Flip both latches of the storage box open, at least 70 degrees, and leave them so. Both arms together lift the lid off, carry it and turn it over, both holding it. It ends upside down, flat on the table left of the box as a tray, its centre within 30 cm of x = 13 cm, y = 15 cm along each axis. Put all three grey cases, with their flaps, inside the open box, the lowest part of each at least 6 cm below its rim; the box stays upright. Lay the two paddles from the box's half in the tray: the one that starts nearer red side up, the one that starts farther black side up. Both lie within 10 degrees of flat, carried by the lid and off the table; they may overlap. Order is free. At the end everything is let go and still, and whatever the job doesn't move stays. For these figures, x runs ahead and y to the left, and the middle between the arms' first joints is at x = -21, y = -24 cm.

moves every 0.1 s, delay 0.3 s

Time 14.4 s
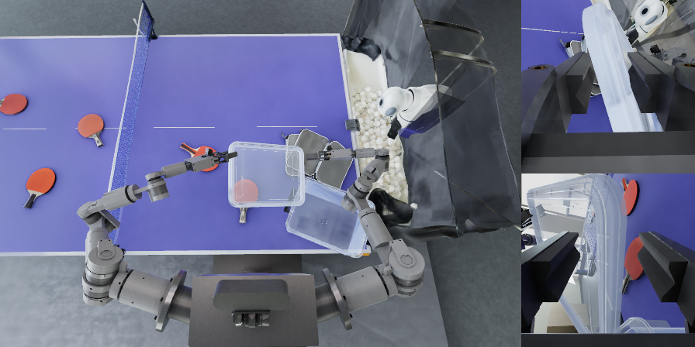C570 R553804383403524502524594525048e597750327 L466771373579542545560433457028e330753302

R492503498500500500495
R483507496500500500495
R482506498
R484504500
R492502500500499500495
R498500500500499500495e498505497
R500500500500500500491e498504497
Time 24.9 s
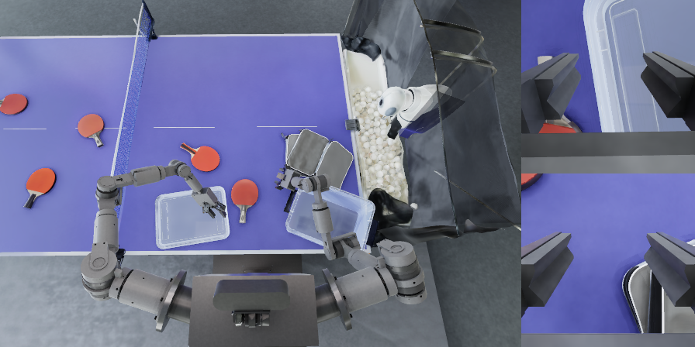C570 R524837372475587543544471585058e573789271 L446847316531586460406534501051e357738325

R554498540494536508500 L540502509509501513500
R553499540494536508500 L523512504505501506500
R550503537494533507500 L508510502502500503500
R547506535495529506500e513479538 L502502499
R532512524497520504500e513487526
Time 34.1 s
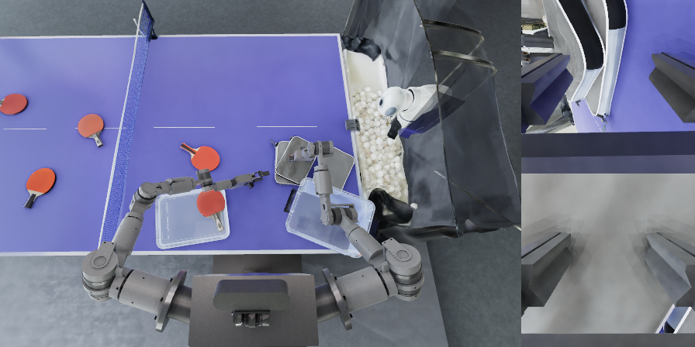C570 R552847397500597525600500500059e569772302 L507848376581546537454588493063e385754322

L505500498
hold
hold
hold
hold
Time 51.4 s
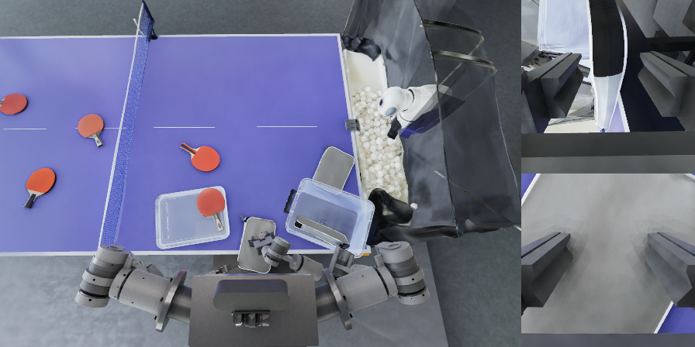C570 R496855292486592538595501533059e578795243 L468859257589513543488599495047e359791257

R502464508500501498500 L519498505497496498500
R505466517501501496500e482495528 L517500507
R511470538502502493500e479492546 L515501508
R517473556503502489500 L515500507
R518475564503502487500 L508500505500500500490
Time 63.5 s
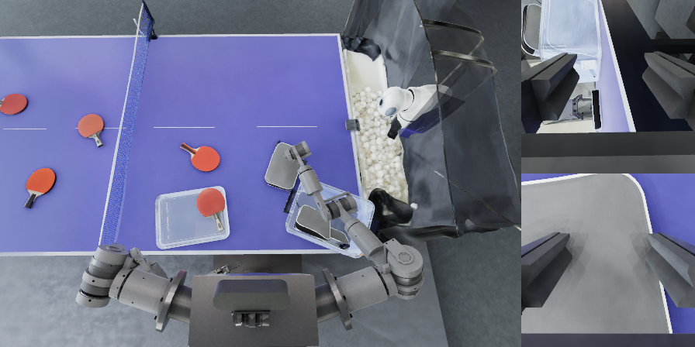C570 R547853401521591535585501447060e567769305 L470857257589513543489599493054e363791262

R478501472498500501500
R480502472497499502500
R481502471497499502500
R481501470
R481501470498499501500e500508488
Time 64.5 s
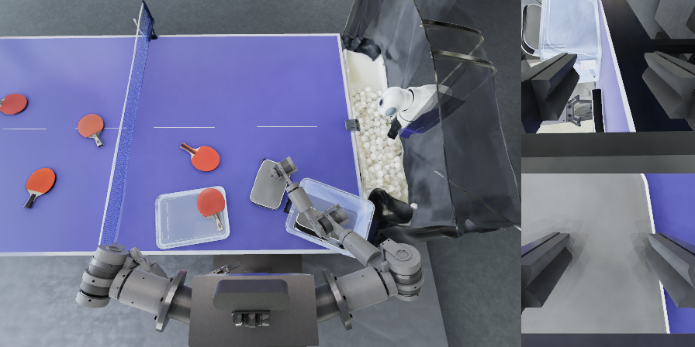C570 R526853372515595528587500450060e560776291 L470857257589513543489599493054e363791262

R499501496e505502503
hold
hold
hold
R497500495
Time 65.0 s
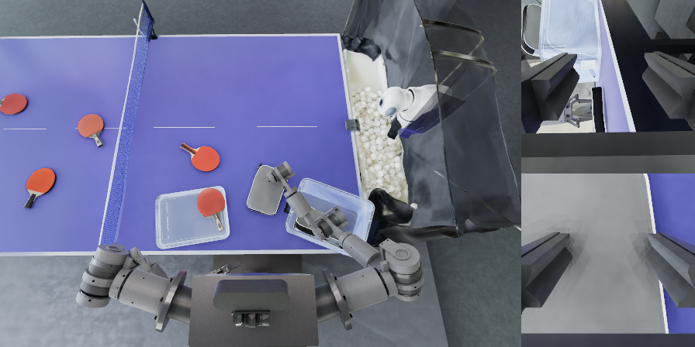C570 R521854365514596526587501451060e560778288 L470857257589513543489599493054e363791262

R495500490499500501500
R493501483498500501500
R489501476497499501500e504505496
R487501471497499502500e506506495
R487502469497498502500
R487502469496499502500
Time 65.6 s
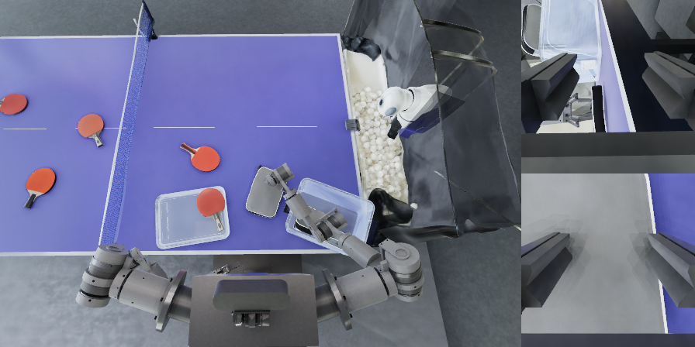C570 R519854360513596524587501451060e560779285 L470857257589513543489599493054e363791262

R487501467496499502500
R489501466496499502500e505507491
R490502466496499502500e508507494
R492501467496498502500
R492501467496498502500
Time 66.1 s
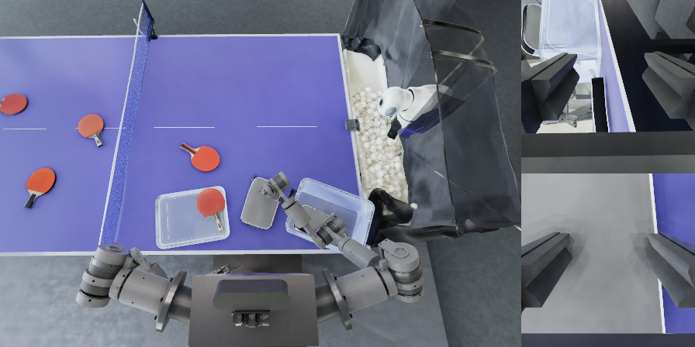C570 R512854343509598518589501454060e561782279 L470857257589513543489599493054e363791262

R493502466496499502500
R494501465496499501500e508507491
R495501465496498501500e511507494
R500500500500500500500
R500500500500500500500
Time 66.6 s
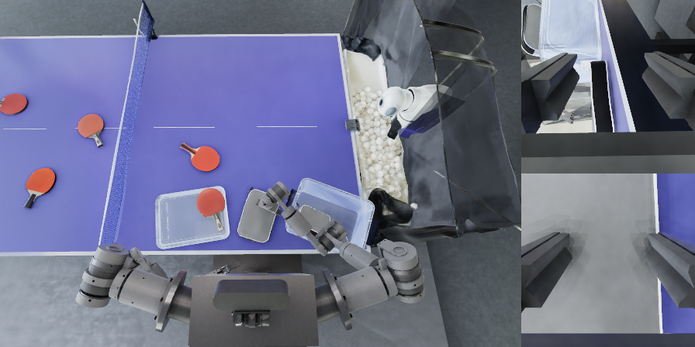C570 R508854328505599512590501457060e562785274 L470857257589513543489599493054e363791262

R502508491
R501501502
R500506498
R500502503
hold
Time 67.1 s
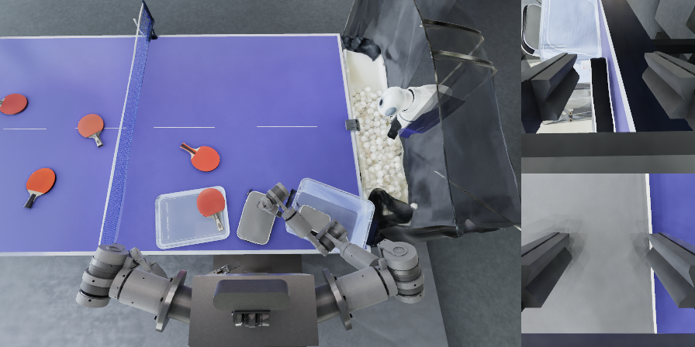C570 R509854325505599511590500457061e563785273 L470857257589513543489599493054e363791262

hold
hold
R499500495500500501500
R498501490499499502500
R498502481498498502500
R498501474497498502500e511506497
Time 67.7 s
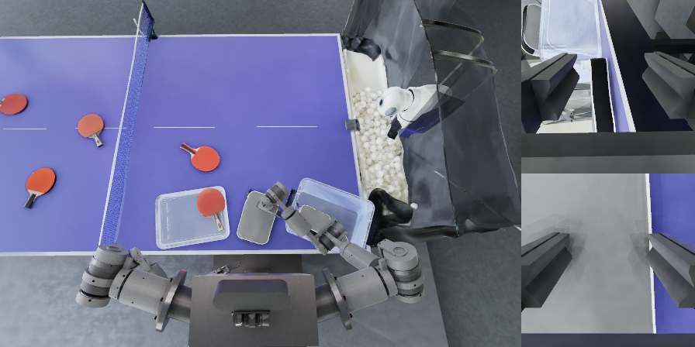C570 R509854325506599510591499458061e563785274 L470857257589513543489599493054e363791262

R499501468496498501500e513507497
R501501466497498501500
R502501464498498501500
R502501464499497500500
R503501465e512507487
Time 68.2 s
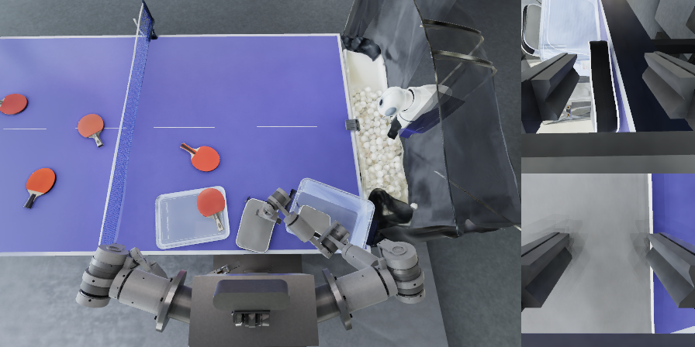C570 R507854313502600506592501461061e567788270 L470857257589513543489599493054e363791262

R505501465500498499500e514507489
R505500473500497500500
R504500479
R503500489
R501500497e503501504
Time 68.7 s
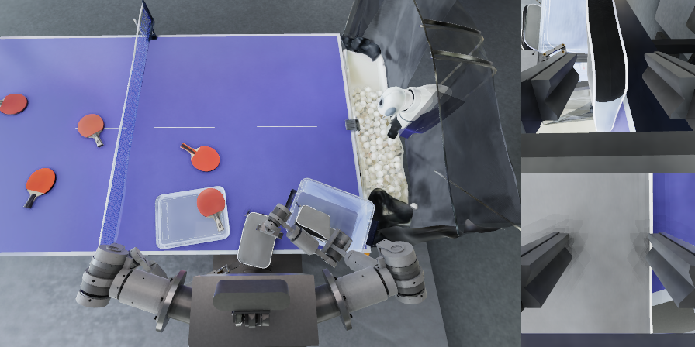C570 R509854294501600505594501465061e572792262 L470857257589513543489599493054e363791262

Re502500506
hold
hold
hold
R500483501 L509501503500503500500
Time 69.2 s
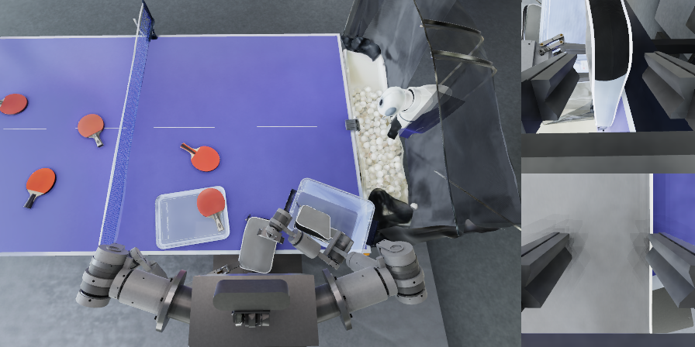C570 R510854290501600505594501466061e574793260 L470857257589513543489599493054e363791262

R500466501 L516501506500505500500
R500453509502501494500 L519501508
R499445518503502487500 L520501509
R498446533505505479500e441458549 L512500505500500500490
R500449544507507472500e444435580 L502500500500500500490
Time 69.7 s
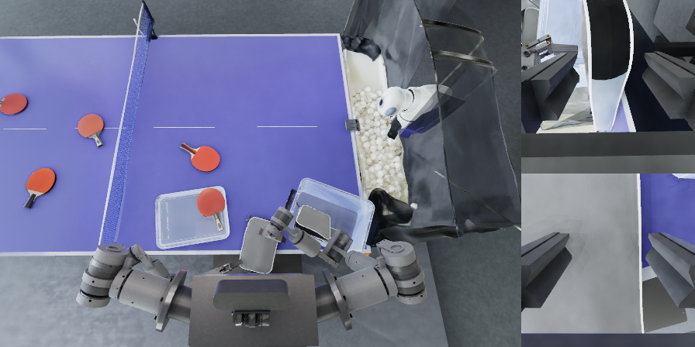C570 R512846290504600504594497466061e570790265 L474858260591513540488599494054e364791265

R513456552507504479500 L500500500500500500481
R525463559506499487500 L500500500500500500481
R533473556505499493500 L500500500500500500481
R537478554504498498500 L500500500500500500481
R540481554504497501500 L500488500500500500490
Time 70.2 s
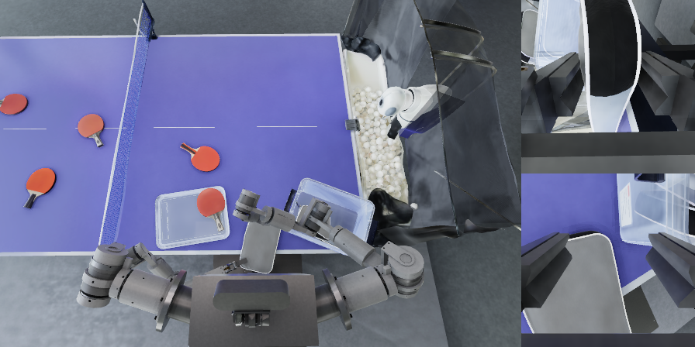C570 R515820310540591512585468458061e549768293 L478857261591513539489599494040e367791267

R542482553504496502500e539501526 L500476500499500500490
R543484553503495504500e543502522 L500473502499500499490
R544485552503496505500 L500472502500500500481
R545486552503495505500 L500484501500500500481
R545486552503494506500 L500497501500500500490
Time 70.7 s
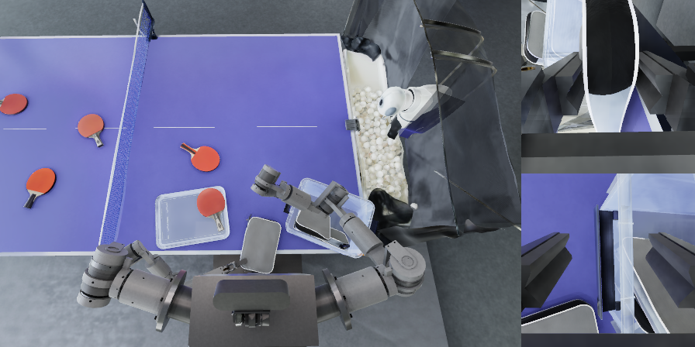C570 R535809340540589521588469463061e565764310 L479851260591513539489599493036e364790270

R545485551503495506500e546499510 L500500501501500500490
R545485551503495506500e542500505 L500499500500500500490
R545485551504496506500
R545484551504496505500
R544483551503496505500
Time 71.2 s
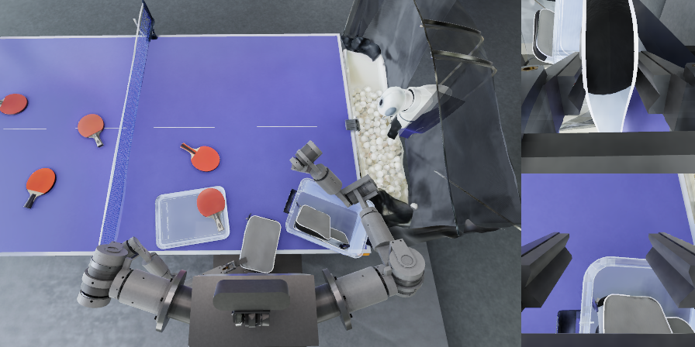C570 R558801368528592529594480472061e590762320 L478846261591513539489599492035e361788273

R544483551504496505500e530491503
R545481551505496504500e524492501
R542480551505497504500
R542480550505497504500
R542479550505497503500
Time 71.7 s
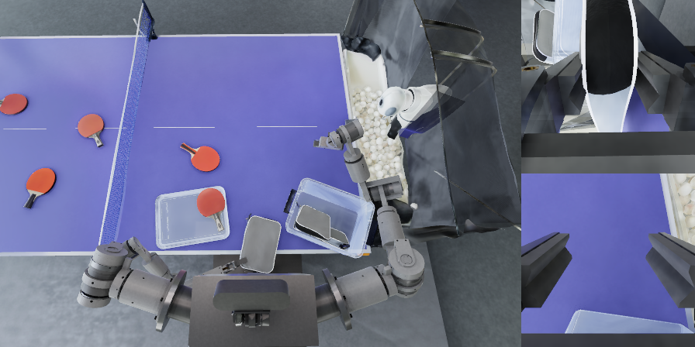C570 R581792395515592537598491482061e611757324 L478846261591513539489599492034e361788273

R539478548505498503500e508483508
R536478546505499503500e502484508
R527484534504500502500
R518488524504499501500
R509492513
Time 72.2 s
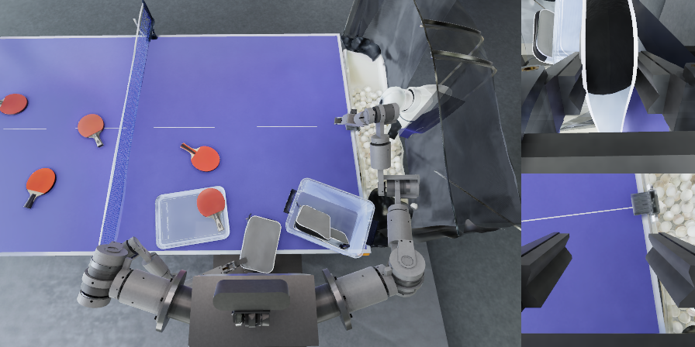C570 R603783422507589545599498487061e621750327 L478846261591513539489599492034e361788273

R502497503
hold
hold
hold
L498485507501499500490
